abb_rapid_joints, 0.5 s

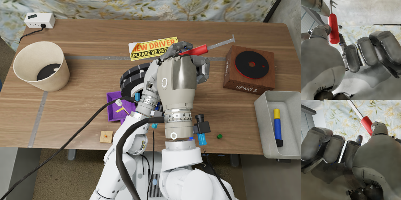R joints -56 -22 -46 -158 -157 18 58, 449 -99 442, 72 -65 -25, -61 -40 -69, 35, tips -38 -150 234, -35 -195 235, -9 -152 134, 12 -153 130, 32 -156 123. L joints 69 2 28 -121 -28 0 6, 471 -89 417, 7 -79 62, 93 -17 -32, 17, tips -50 155 225, -52 184 227, -23 155 128, -2 156 126, 18 165 120. Camera 163 4 823, 41 0 -91, 0 -100 0
T_ROB_R: MoveAbsJ [-56.2,-21.6,-46.1,-157.7,-157.2,17.6,57.9], vmax, fine, tool0;
T_ROB_R: g_MoveTo 34.6;
T_ROB_R: Set_thumb [-37.8,-150.4,234.4];
T_ROB_R: Set_index [-34.5,-195.0,234.9];
T_ROB_R: Set_middle [-9.5,-151.8,134.0];
T_ROB_R: Set_ring [12.0,-153.2,129.6];
T_ROB_R: Set_little [32.1,-156.1,123.2];
T_ROB_L: MoveAbsJ [68.5,2.2,28.1,-120.5,-28.2,-0.4,5.6], vmax, fine, tool0;
T_ROB_L: g_MoveTo 17.1;
T_ROB_L: Set_thumb [-50.2,155.2,225.5];
T_ROB_L: Set_index [-51.6,183.7,227.3];
T_ROB_L: Set_middle [-23.1,155.5,127.6];
T_ROB_L: Set_ring [-2.2,156.3,126.0];
T_ROB_L: Set_little [18.4,164.5,119.5];

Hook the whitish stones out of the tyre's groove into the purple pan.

T_ROB_R: MoveAbsJ [-55.3,-20.8,-49.4,-158.2,-159.3,18.6,59.5], vmax, fine, tool0;
T_ROB_R: g_MoveTo 38.0;
T_ROB_R: Set_index [-34.5,-194.9,234.9];
T_ROB_L: g_MoveTo 0.0;
